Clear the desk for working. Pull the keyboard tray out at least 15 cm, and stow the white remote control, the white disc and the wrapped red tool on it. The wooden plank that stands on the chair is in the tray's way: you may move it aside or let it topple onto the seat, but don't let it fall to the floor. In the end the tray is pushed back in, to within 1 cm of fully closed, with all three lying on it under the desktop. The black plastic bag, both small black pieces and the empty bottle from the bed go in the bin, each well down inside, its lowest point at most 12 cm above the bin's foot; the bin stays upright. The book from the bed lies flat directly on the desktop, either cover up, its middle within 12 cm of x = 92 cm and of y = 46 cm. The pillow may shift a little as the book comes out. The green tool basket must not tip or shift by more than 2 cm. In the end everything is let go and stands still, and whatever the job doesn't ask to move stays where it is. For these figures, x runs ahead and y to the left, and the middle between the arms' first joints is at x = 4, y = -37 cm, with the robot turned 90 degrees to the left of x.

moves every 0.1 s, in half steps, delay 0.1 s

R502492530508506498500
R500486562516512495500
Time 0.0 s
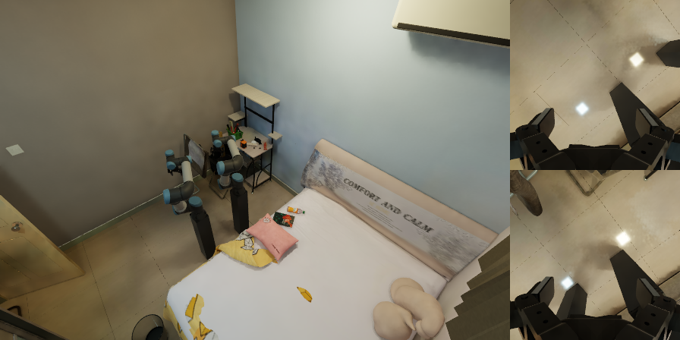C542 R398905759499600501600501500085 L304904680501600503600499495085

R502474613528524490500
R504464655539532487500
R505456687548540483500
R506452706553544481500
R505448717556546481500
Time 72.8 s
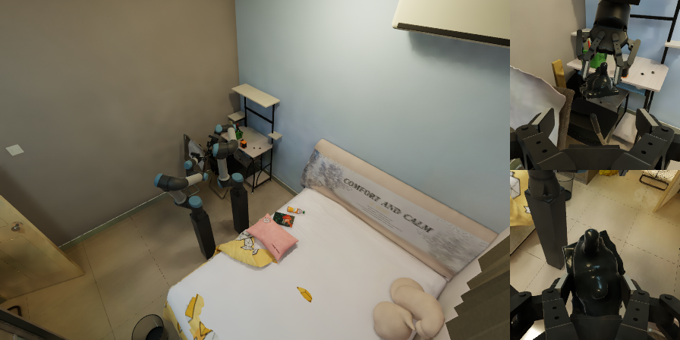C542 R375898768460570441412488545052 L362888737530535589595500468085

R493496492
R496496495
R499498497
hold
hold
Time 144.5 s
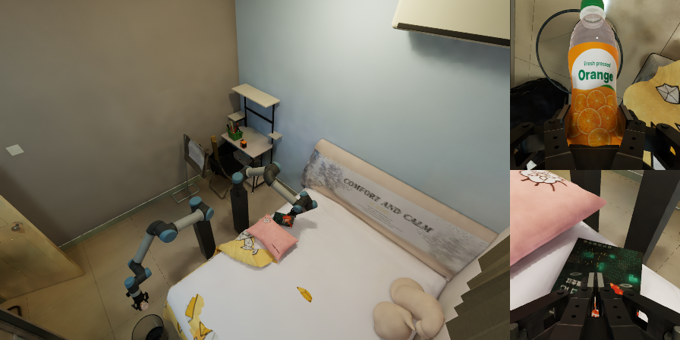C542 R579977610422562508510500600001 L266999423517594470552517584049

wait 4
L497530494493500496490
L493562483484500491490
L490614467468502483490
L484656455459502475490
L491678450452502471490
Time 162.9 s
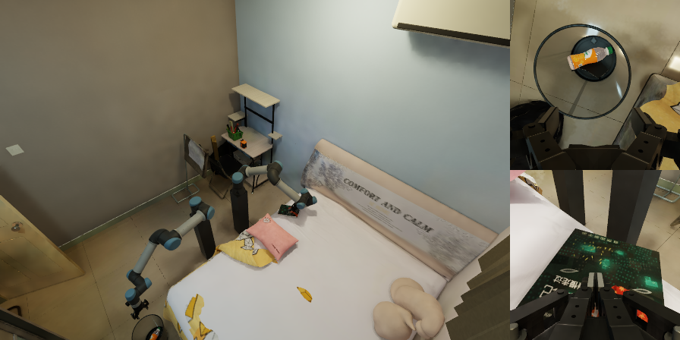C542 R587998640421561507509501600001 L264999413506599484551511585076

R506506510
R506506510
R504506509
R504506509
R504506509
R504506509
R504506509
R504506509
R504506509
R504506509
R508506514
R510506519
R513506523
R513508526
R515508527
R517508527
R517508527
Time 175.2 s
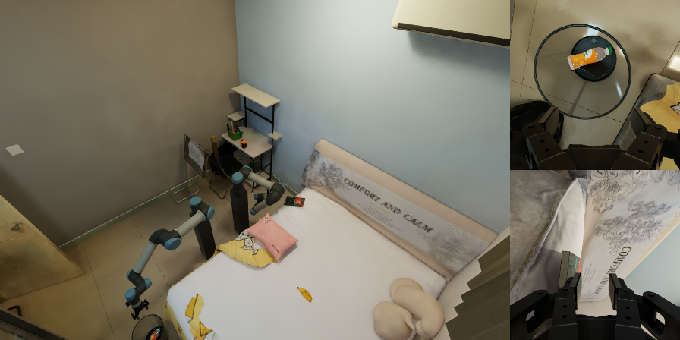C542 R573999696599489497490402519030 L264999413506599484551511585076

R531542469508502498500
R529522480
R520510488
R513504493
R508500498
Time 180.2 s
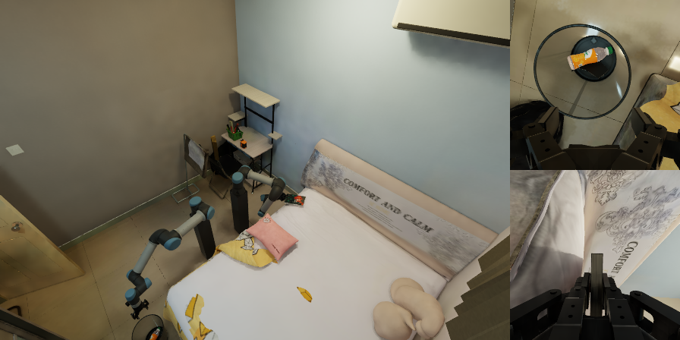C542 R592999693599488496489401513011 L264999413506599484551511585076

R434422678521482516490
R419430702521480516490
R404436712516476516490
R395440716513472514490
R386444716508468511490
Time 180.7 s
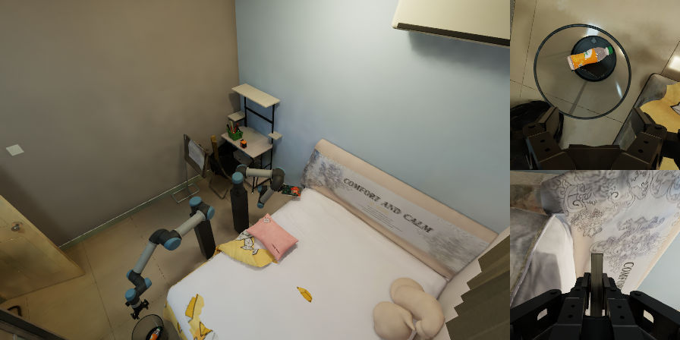C542 R583989719600496504496400503011 L264999413506599484551511585076

R380446715502466508490
R377448713500462504490
R373446711498460504490
R371444710497456501490
R370444709498456499490
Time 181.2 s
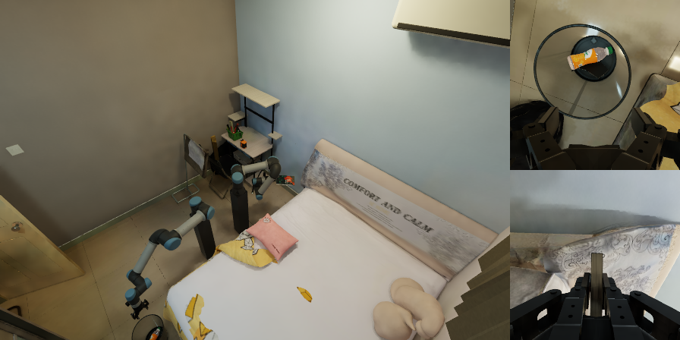C542 R566980751597500522499400500011 L264999413506599484551511585076

R368442708500454500490
R364442706500454500490
R361442704502454501490
R356442701502452501490
R350444699502454501490
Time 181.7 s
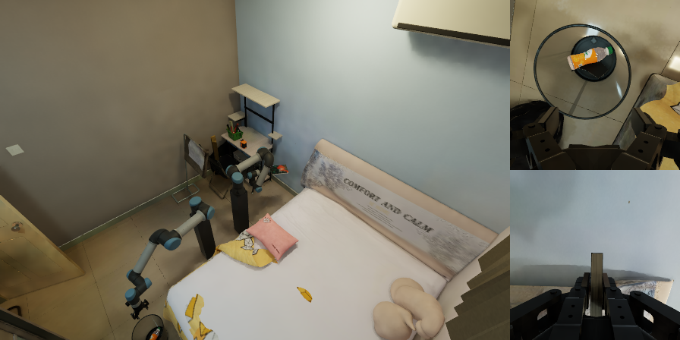C542 R546972783589499545499400501011 L264999413506599484551511585076

R347446697502454501490
R344448693500456500490
R343450692500458500490
R341448691500462500490
R339446690500464500490
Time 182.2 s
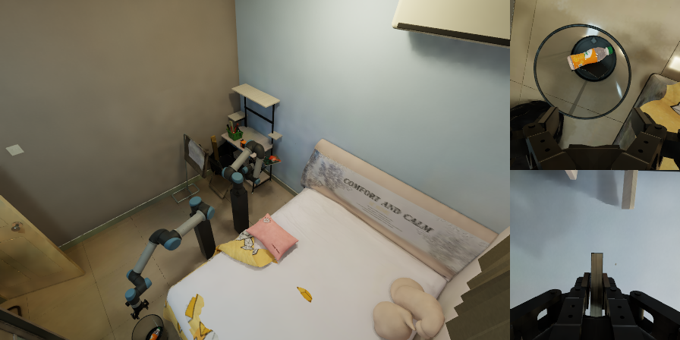C542 R524964812576499564499400500011 L264999413506599484551511585076

R340440688500470500490
R339434686500472500490
R339426681499478502490
R339418678501480503490
R337412673501484503490
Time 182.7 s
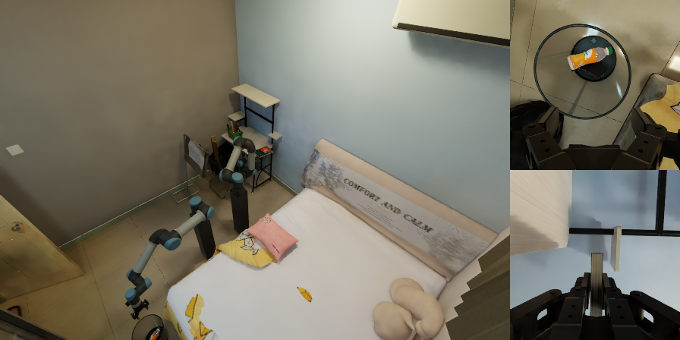C542 R501955840565500576499400500011 L264999413506599484551511585076

R334408669501488503490
R328412664499490502490
R323418661497490501490
R314434656496490500490
R309450653495490497490
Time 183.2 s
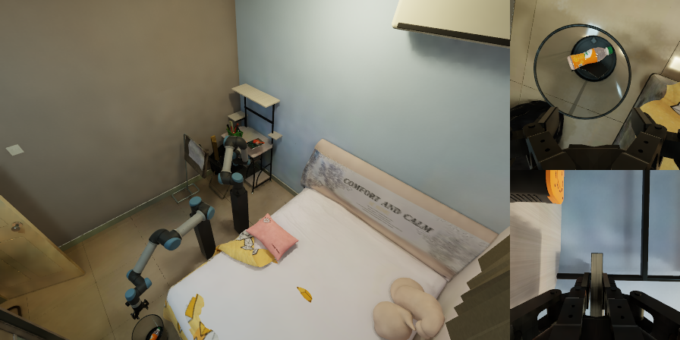C542 R476943866560501580500400500011 L264999413506599484551511585076

R303478648494490494490
R299502643492490493490
R315526629483490486490
R334540616475492479490
R366546600463494468490
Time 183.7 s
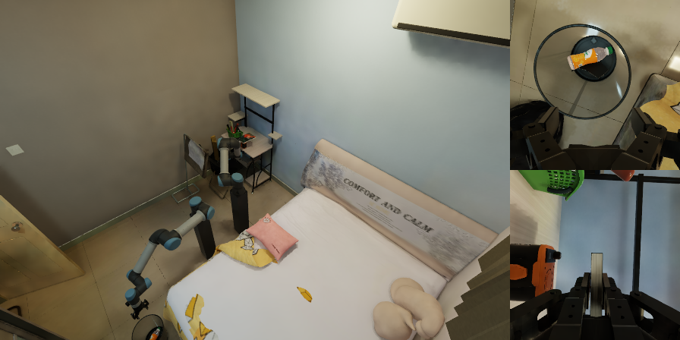C542 R448939888556502583497400504011 L264999413506599484551511585076

R393548587451496460490
R419548574444498456490
R435548565442498452490
R448546554444500456490
R456544547448500458490
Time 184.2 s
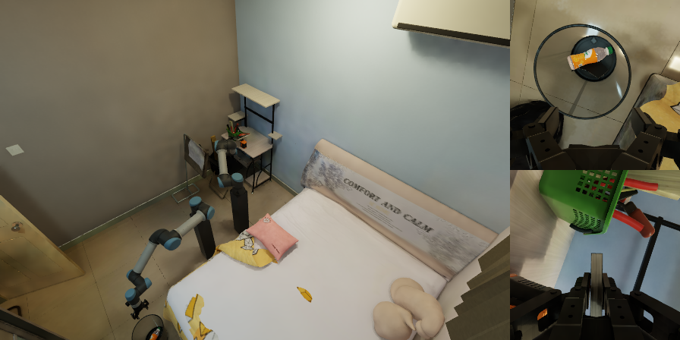C542 R432945901555511583477406527011 L264999413506599484551511585076

R468534533462500470490
R480526521475500479490
R487518511485500490490
R493514505492500493490
R495512502
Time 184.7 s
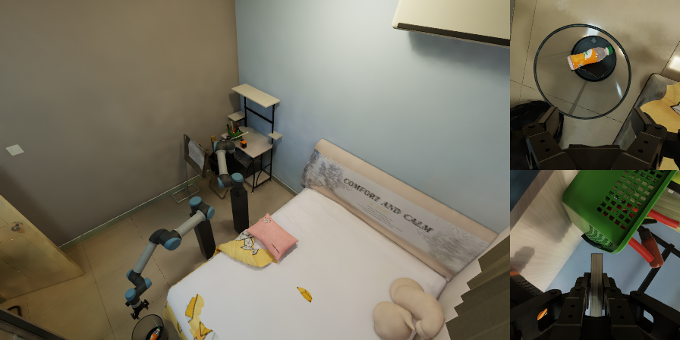C542 R428949906557517580464417543011 L264999413506599484551511585076

R497510501
R497508501
R498506499
hold
hold
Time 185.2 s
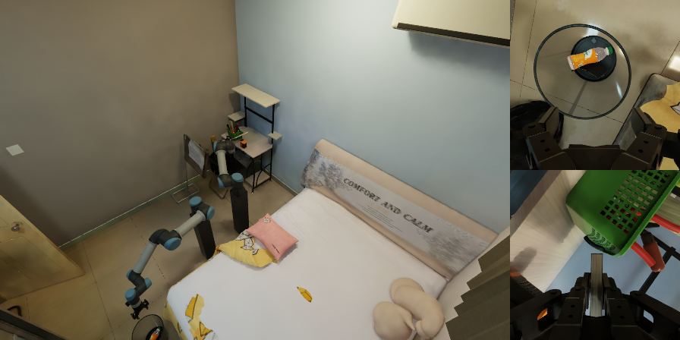C542 R428950906558518580463418545011 L264999413506599484551511585076

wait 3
R498512504490500492490
R493524508477500483490
R491540513466502475490
R487550516457502465490
R486556517460504469490
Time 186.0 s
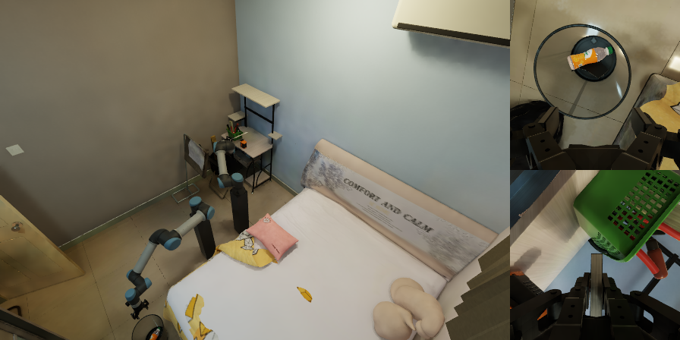C542 R427952907559520578459424551011 L264999413506599484551511585076

R483560518465504472490
R483560518479504484490
R483560518492502493490
R485560519504502502490
R485560519510502508490
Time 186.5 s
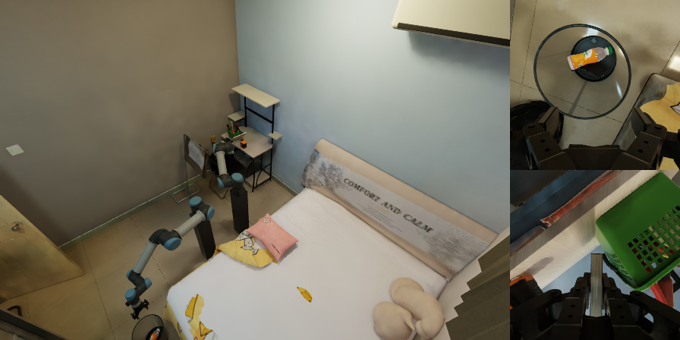C542 R425961909563524574452438562011 L264999413506599484551511585076

R485552519517502514490
R485544519523502517490
R485536519527502522490
R483528518530502524490
R483524518532500524490
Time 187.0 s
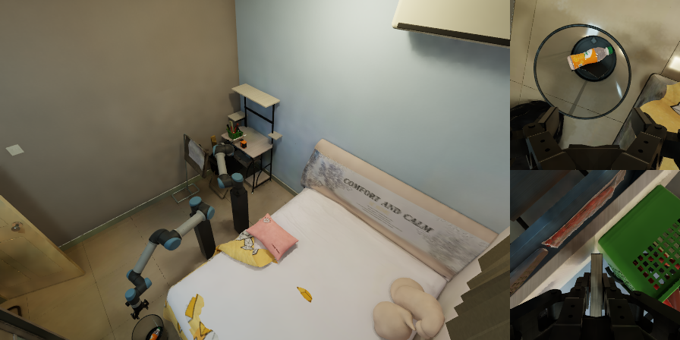C542 R422969912562522575457429556011 L264999413506599484551511585076

R484520516534500525490
R487516516534500525490
R488514514532500524490
R489512512532500524490
R489512512530500524490
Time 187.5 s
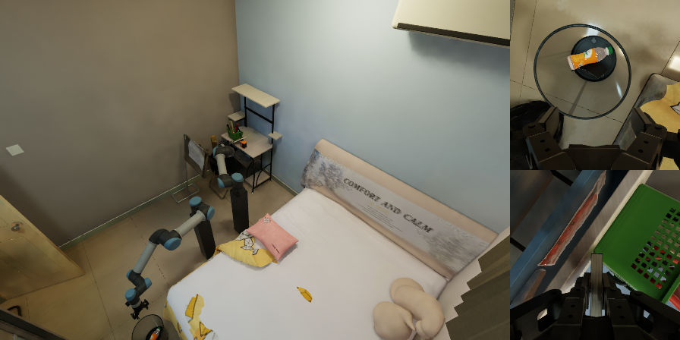C542 R421972914560517578467416543011 L264999413506599484551511585076

R490512510530498524490
R491512509529498523490
R493512508529498523490
R494512506529500523490
R497510505530500521490
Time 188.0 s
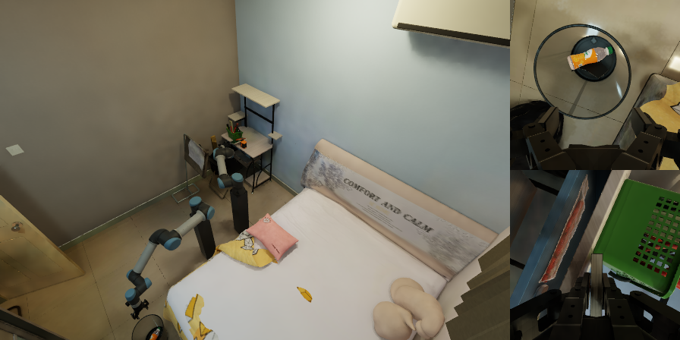C542 R419974916558512581478407529011 L264999413506599484551511585076

R498510504530500521490
R498510504528500520490
R499510502528500520490
R499510502525498521490
R499510502525498521490
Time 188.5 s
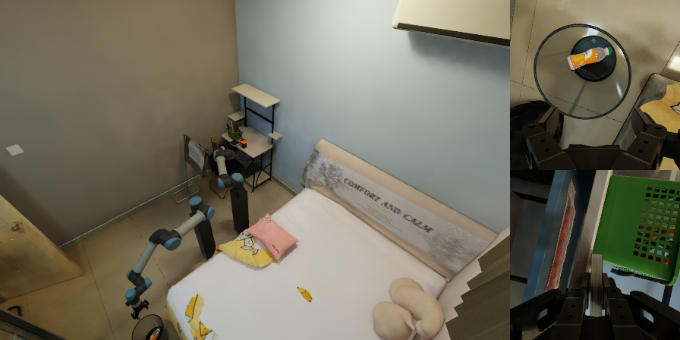C542 R419976916558506582488402515011 L264999413506599484551511585076

R499510502525498521490
R501510503526500519490
R502506501519500515490
R502504501513500509490
R502502501508500507490
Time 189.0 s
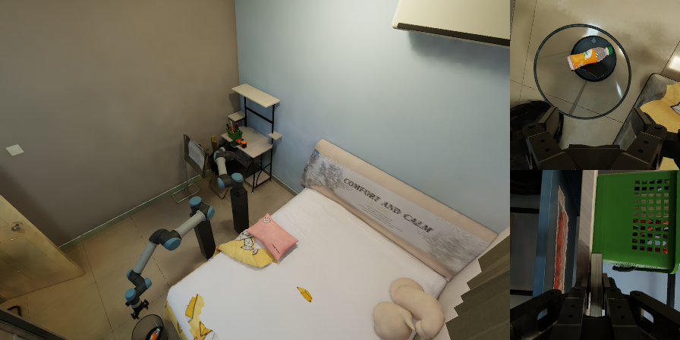C542 R419977916557501582498400503011 L264999413506599484551511585076

hold
hold
hold
hold
R502500501500500500521
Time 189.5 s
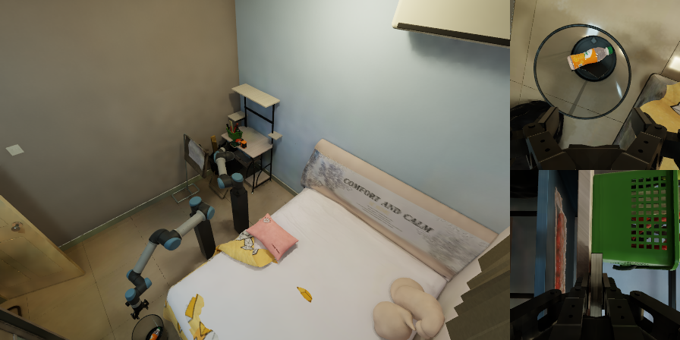C542 R419977916557500582501400500011 L264999413506599484551511585076

R502500501498500499521
R502500501498500499521
R502500501498500499521
R502500501500500500517
hold
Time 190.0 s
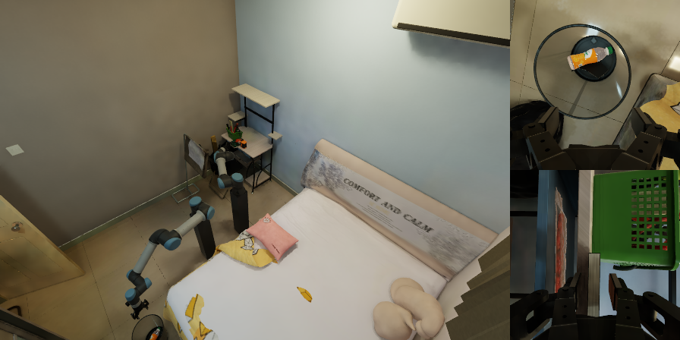C542 R419977916557500582500400500031 L264999413506599484551511585076

hold
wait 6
R477500504500488500505
R455500507500478500505
R432500511500466500510
R415498513501460498510
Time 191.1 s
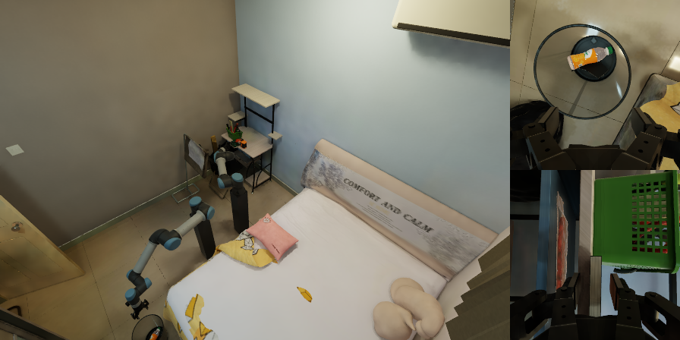C542 R417978917554501584500400500034 L264999413506599484551511585076

R413484514495460502514
R415470510488462505512
R434438505474472511518
R452408501459480516517
R468396496451488519519
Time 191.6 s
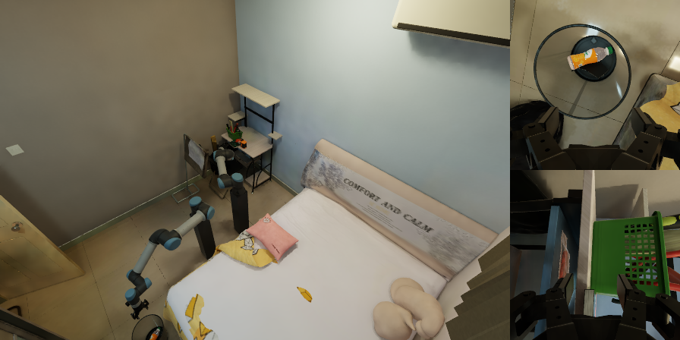C542 R406975919537506593502400505048 L264999413506599484551511585076

R479392493448494520516
R487418491460498515511
R494444490474500511507
R498468492485500506500
R498482495492500502500
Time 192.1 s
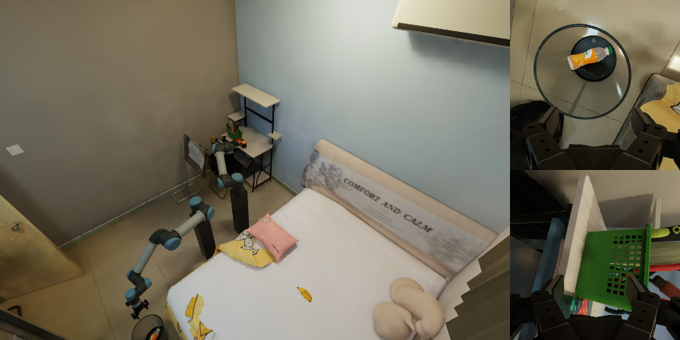C542 R403962918532529590510404527065 L264999413506599484551511585076

R499490497
R499494497
hold
hold
hold
